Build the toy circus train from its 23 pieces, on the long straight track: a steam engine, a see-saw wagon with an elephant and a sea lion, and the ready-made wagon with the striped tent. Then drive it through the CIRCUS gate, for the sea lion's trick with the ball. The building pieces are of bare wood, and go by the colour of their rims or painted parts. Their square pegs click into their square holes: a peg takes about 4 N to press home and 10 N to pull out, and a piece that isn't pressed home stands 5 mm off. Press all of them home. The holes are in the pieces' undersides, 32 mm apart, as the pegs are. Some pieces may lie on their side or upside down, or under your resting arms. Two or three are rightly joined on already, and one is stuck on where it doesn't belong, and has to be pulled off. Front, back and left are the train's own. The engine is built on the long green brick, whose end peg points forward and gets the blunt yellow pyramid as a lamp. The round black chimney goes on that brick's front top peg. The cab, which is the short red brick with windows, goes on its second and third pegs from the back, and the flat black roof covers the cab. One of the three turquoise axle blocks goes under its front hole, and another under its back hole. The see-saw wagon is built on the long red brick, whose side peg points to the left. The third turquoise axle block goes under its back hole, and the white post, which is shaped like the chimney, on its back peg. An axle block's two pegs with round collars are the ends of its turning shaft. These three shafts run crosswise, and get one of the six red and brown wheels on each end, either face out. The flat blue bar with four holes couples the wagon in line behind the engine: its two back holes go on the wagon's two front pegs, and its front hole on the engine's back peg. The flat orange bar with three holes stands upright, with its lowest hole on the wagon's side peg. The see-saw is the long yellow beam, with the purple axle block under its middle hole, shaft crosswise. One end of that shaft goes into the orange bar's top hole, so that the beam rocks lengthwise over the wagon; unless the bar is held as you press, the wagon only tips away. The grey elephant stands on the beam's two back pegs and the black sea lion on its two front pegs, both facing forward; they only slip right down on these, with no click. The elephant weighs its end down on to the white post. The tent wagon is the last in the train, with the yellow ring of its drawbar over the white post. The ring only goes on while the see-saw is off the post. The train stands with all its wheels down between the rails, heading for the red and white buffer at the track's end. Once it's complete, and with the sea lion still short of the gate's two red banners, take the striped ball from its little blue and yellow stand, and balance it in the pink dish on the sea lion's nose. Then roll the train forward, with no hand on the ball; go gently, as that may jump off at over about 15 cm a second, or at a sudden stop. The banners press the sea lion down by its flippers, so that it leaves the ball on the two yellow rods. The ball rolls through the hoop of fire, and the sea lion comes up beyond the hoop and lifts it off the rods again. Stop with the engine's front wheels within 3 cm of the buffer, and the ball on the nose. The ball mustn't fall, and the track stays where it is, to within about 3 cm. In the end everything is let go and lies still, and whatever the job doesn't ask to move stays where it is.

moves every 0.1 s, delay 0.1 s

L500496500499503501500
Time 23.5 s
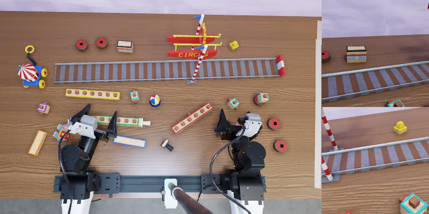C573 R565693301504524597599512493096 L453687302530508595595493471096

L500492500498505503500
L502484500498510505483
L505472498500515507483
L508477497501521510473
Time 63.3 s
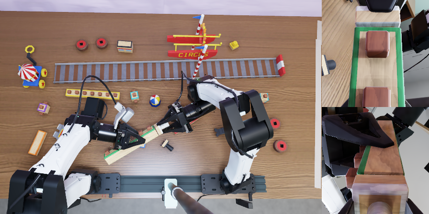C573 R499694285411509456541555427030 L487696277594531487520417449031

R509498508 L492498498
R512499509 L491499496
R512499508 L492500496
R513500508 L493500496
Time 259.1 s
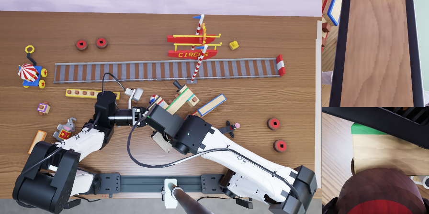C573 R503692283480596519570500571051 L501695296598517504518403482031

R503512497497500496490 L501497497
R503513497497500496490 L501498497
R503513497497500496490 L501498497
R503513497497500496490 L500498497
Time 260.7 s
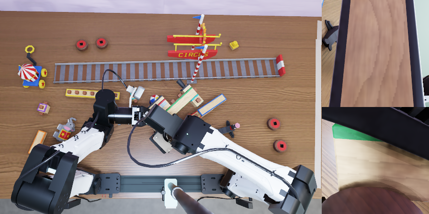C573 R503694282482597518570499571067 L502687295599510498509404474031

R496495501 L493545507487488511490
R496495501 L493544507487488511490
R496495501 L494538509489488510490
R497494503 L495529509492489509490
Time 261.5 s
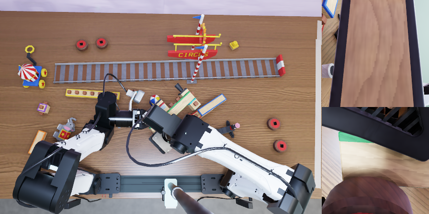C573 R503694282482597517570500572068 L501696294599517501517403481031

L499501506499497501490
L500499503
L500498502
L500497501
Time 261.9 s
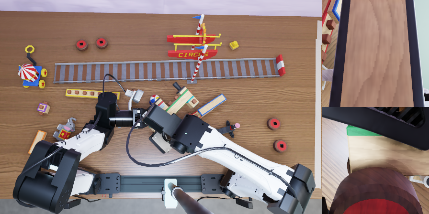C573 R503694282482597518570500571068 L500697295598519504519403482031

L500497501
L500497501
L501497501
L501497500
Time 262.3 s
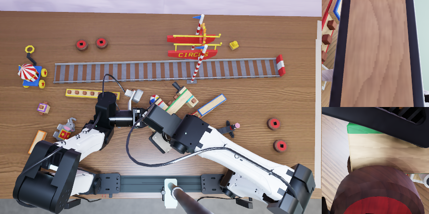C573 R503694282482597518570500571068 L500697296598519505519403484031

L501497500
L501497500
L501497500
R502490498 L498493499503503500490
R503481496 L495489498504506501490
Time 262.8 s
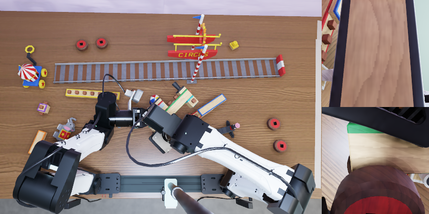C573 R503694282482597518570500571068 L500697296598519505520403484031

R506469494500498500500 L492484496506510502490
R510462491499497499500 L489482492507514502490
R511472490498496497500 L491488487504513502490
R526485491497498495500 L488495480502515503490
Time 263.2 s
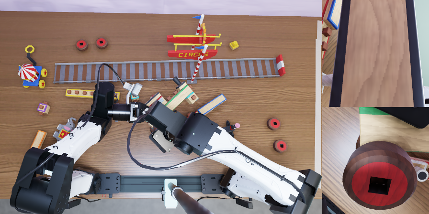C573 R503682282478595521570501571068 L498691299598521501520405475031

R540498493496499492500 L485499474501518504490
R543501494496499492500 L484497475500518503490
R546508497496501492508 L483500473500518502490
R546516497495502492508 L481502467498518501490
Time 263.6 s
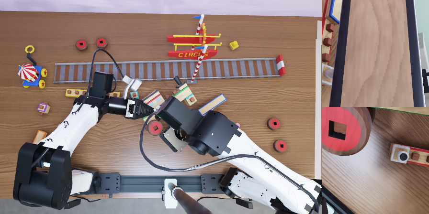C573 R512677282481596522571499570069 L495690300596528490523409464031

R549521499495503492505 L481500465497518501490
R534518497495501494500 L486497468496514500490
R532516497496501495505 L488497470496513501490
R533517499495503495500 L489498472495512501490
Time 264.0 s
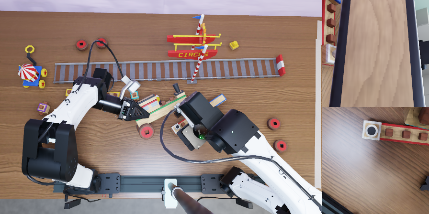C573 R525680284487597522576496565076 L490691296593531478519412456031

R542521501494505494500 L487501476495512502490
R531517499495503495500 L490500479493509501490
R530517497495503496500 L491500479492508501490
R532518498494504496500 L492499480491508502490
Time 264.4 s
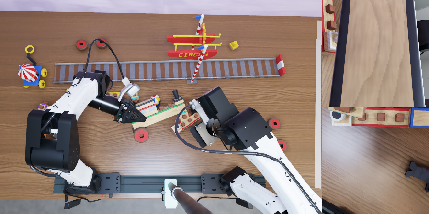C573 R536683286492597521581494558079 L487693294590534471516415449031

R541521500494508496500 L492501481491508502490
R529517499494505497500 L493499482490506502490
R527517498494504497500 L494497481489504501490
R530518500494505498500 L495496481488504501490
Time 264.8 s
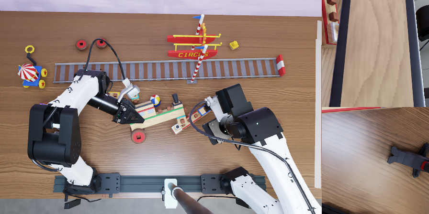C573 R548686287497598519587493548079 L486696294587536467513418445031

R539521501493509498500 L495496482488504501490
R527518500495505499500 L496495483487503501490
R525517501495504499500 L496493483486502501490
R528519502494504499500 L497492483486501501490
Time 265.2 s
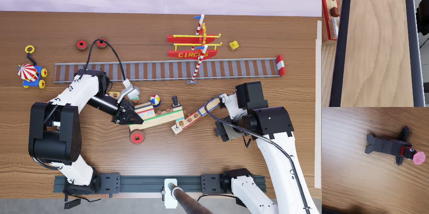C573 R559689288502599517592492537079 L485697293586538465512419443031

R538522504493509500500 L498492483485501501490
R527520502494505500500 L498491483485500501490
R525520502494503501500 L498491483485500501490
R527520503494502501500 L498491484486500501490
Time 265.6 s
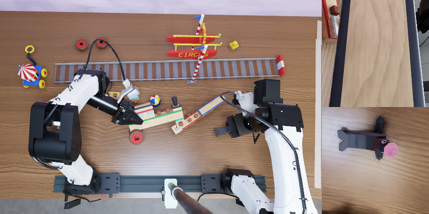C573 R570692290505599514596492526079 L485697293586538464512419443031

R537523503493506502500 L499492485487500501490
R525520502494503502500 L499493487489500500490
R524519503495501502500 L499494489491500500490
R527518504496500502500 L499496492493500500490
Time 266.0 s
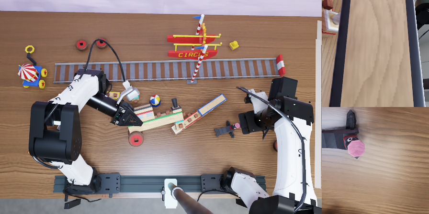C573 R581696291506599509598493518079 L484696291585536462512415448031

R537521505495503503500 L500497494495500500490
R526517504496501503500 L500498497497500500490
R525515508498499502500
R528514508498498502500
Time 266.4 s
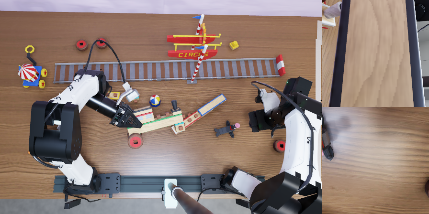C573 R591701292506600505599494512079 L484695289585534460513413453031

R536518508497500503500
R527516506498499503500
R525517506498498504500
R527517506498497504500
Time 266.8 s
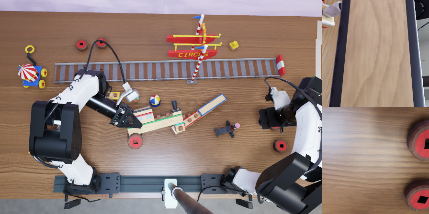C573 R602704294506600504599494509079 L484695289585534460513413453031

R533520507497498505500
R534525505497498505500
R528524505498497505500
R521523504498496504500
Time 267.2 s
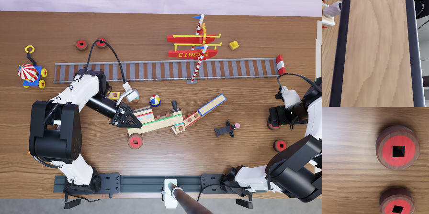C573 R613709296505600502600495507079 L484695289585534460513413453031

R512517503499496504500
R505519502499495504500
R500520501499495504500
R498522500499496505500
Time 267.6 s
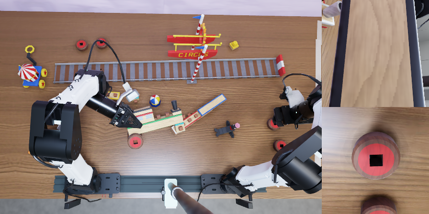C573 R619712298505600502599495509079 L484695289585534460513413453031

R496523498498496505500
R494524496497497506500
R493524494497497506500
R492525493497497507500
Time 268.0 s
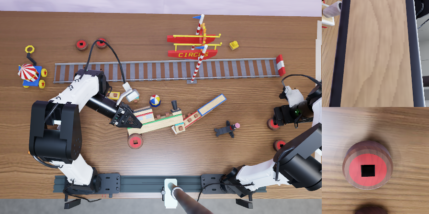C573 R620715299506600503599494512079 L484695289585534460513413453031

R491525493497498506500
R491522493497498506500
R490519493497498506500
R490517493497498506500
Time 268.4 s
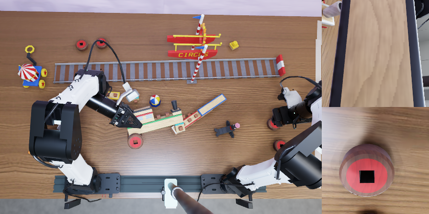C573 R620717299505600502599494512079 L484695289585534460513413453031

R490516493497498506500
R490516492497498507500
R490515492497498507500
R491513493497499506500
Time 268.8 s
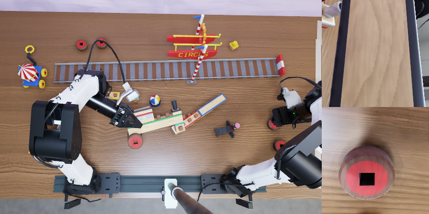C573 R620719299504600502599495513079 L484695289585534460513413453031

R493508495498499504500
R496503498
R498500499
hold
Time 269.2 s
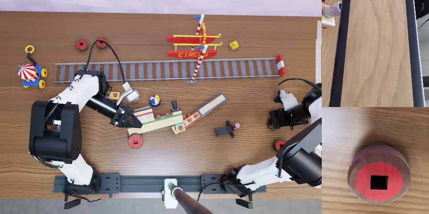C573 R618722298501600501599499514079 L484695289585534460513413453031

hold
R499505499
R500510499
R500515499
R502517501
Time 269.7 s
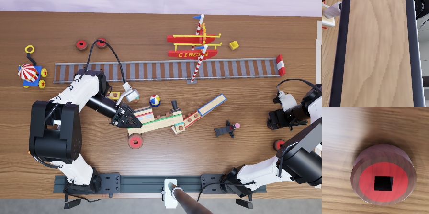C573 R617723297499600499599501514079 L484695289585534460513413453031

R504514503
R505512504
R505510504
R505509504
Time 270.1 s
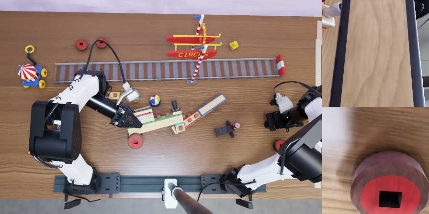C573 R617728296498600499599502514079 L484695289585534460513413453031

R505508504
R504508503
R504508503
R503506502
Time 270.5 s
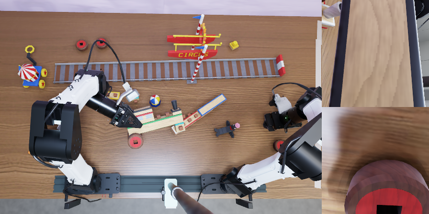C573 R617730297499600499599501514079 L484695289585534460513413453031

R504504503
R504501503
R504501503
R503501502
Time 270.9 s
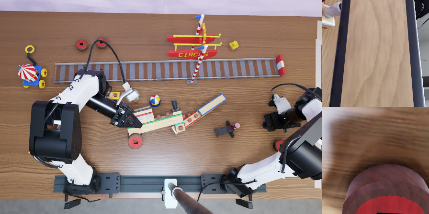C573 R617731297499600499599501514079 L484695289585534460513413453031

R503501502
R502500502
hold
hold
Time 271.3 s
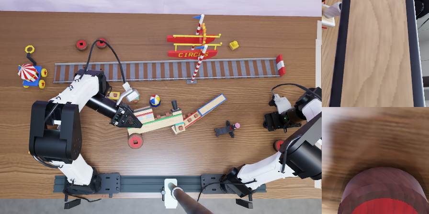C573 R618731297500600500599500514079 L484695289585534460513413453031

R500500500500500500460
R500500499499500500460
R500500499499500500460
R499500499499500501460
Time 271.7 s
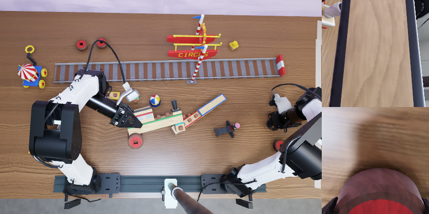C573 R618731297500600500599500514051 L484695289585534460513413453031

R499500499499500500460
R499500499499500500460
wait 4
R500491499
R500481499
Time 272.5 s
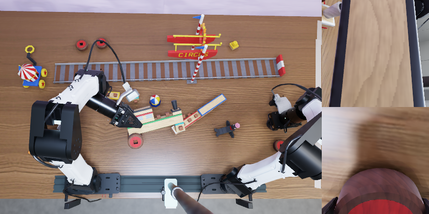C573 R618731297500600500599500514051 L484695289585534460513413453031

R497467499502503497490
R496453502506506492490
R486450501510507488490
R474455500512507487490
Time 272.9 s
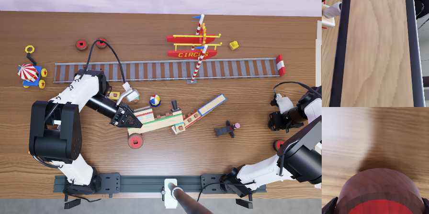C573 R617724296502600500599498512051 L484695289585534460513413453031

R465467496511506489490
R464474496512506490490
R467475498514507490490
R467474499516507489490
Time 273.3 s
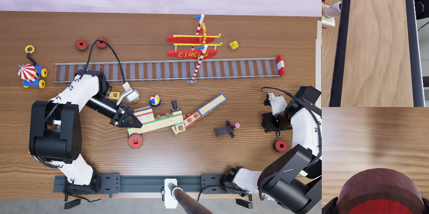C573 R604715293511599509599488509051 L484695289585534460513413453031

R480479503513506491490
R480480503514505493490
R477481501515505494490
R468479498517504494490
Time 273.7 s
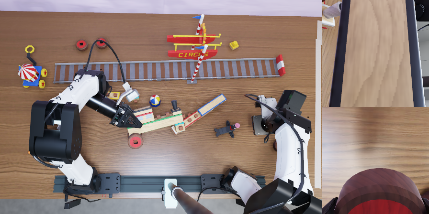C573 R594710292518597518598481505051 L484695289585534460513413453031

R477480502515503495490
R478481502514503497490
R475484499513503499490
R466481497515500500490
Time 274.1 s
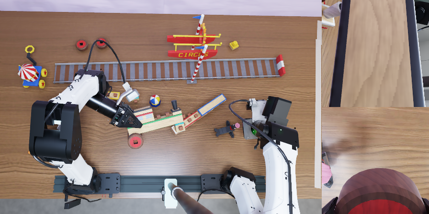C573 R584705290521593529597477504051 L484695289585534460513413453031

R476482499514501500490
R477483499513501502490
R473484498512500503490
R464482497512496505490
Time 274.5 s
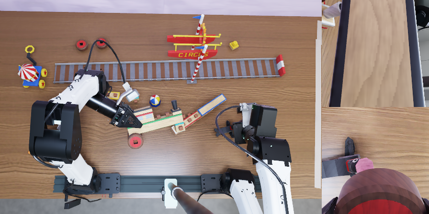C573 R574700289518590540597478507051 L484695289585534460513413453031

R475484499511499504490
R477483499510500505490
R473480500510498506490
R463476500511494507490
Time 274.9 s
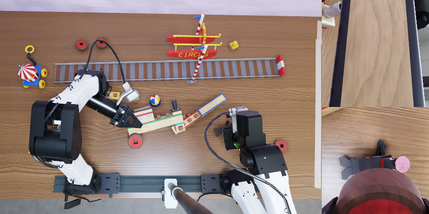C573 R563698286511589545597481514051 L484695289585534460513413453031

R474476503511497507490
R474474504510499508490
R471473504509499508490
R460471502508494509490
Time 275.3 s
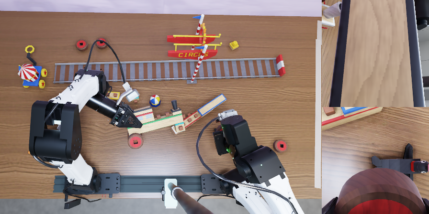C573 R553695283502588548596485523051 L484695289585534460513413453031

R471476504508498508490
R473477504507500508490
R469477503506500508490
R459473502505497509490
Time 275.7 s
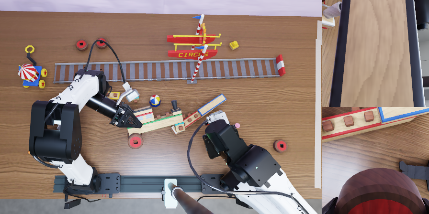C573 R543691281494588547594489532051 L484695289585534460513413453031

R469476505506499508490
R470477505505501508490
R466476503505501508490
R458473501505500509490
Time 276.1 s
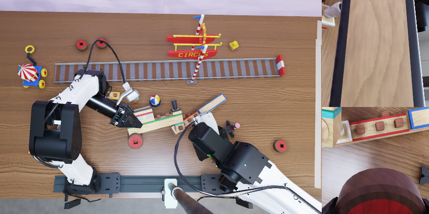C573 R533688280490589544592491539051 L484695289585534460513413453031

R468476504505502509490
R473484506505505508490
R475487506505505507490
R472486506505504508490
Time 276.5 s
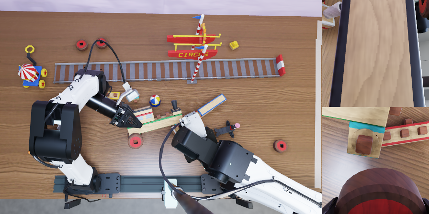C573 R523686278489590543591492541051 L484695289585534460513413453031

R480490508505506508490
R489493511506508509490
R494495512507509509490
R496497512507508508490
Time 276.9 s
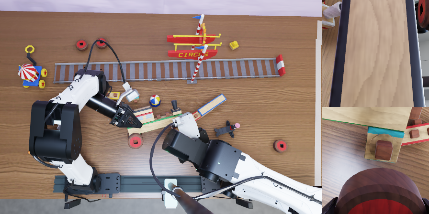C573 R520687278490590542592493538051 L484695289585534460513413453031

R496498511506507507490
R496497511506505507490
R496497512506505507490
R498499512506505506490
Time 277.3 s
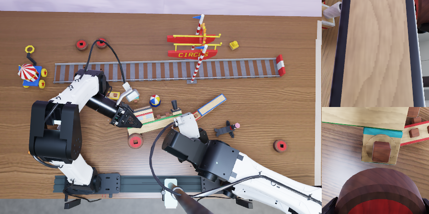C573 R520689278491590543594493534051 L484695289585534460513413453031

R497496511506504506490
R496494510507503507490
R495491510507503507490
R495491510507503507490
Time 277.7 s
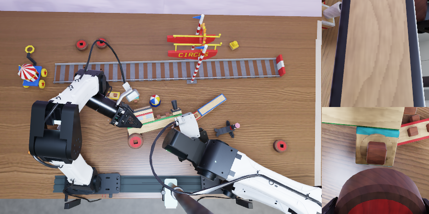C573 R521692279492590542594493533051 L484695289585534460513413453031

R495489510507503507490
R495489509506503507490
R496491508505502505490
R497494505504502503490
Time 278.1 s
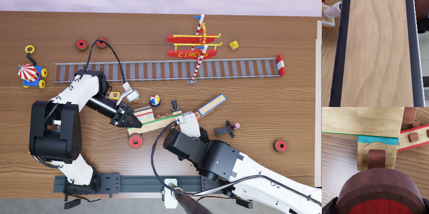C573 R520690280489588546595496531051 L484695289585534460513413453031

R498497503
R499499501
hold
hold
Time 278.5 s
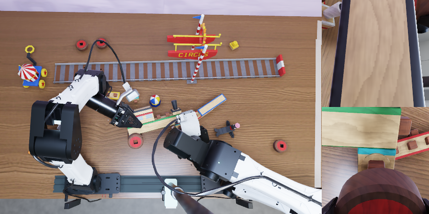C573 R520689282488587548596497529051 L484695289585534460513413453031

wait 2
R500500498500496498490
R500500497500492496490
R501500497500489494490
R501501497501487493490
R500502497501486492490
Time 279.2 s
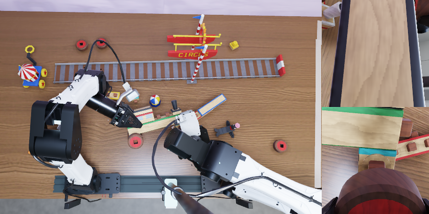C573 R520689282488586549594494534051 L484695289585534460513413453031

R500503496501486492490
R500503497500489494490
R500502497500492496490
R500501498499495497490
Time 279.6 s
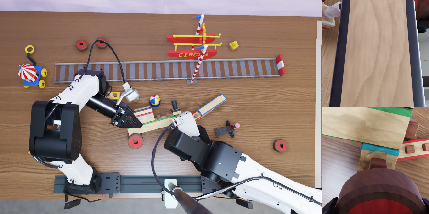C573 R520689281488587549590489543051 L484695289585534460513413453031

R499501498499496498490
R499501498499497499490
R499501498499497499490
R499501498
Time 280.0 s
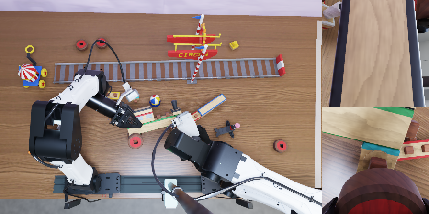C573 R520689281488587549589487545051 L484695289585534460513413453031

R499501498
R499501498
hold
hold
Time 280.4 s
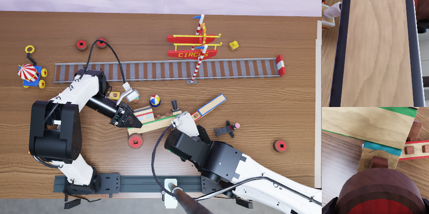C573 R520689281487587548588487546051 L484695289585534460513413453031

hold
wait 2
R496500505
R493500509
R490500512
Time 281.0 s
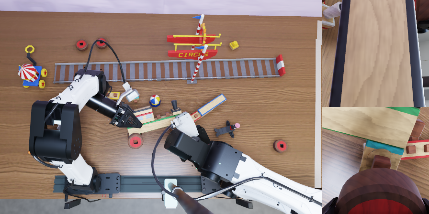C573 R519690281488587547587487547051 L484695289585534460513413453031

R488496513
R490495512502501503490
R493496510502501504490
R496499509502501503490
